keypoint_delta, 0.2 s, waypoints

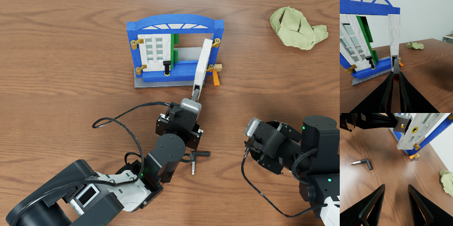R 197 782 231, -47 66 59, 51 -35 79, 45. L 50 764 298, 39 22 89, 92 0 -40, 10. Camera 901, 0 94 34, 100 0 0

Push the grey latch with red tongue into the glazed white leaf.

R500500500498501496502498503 L499501504491501503509501496
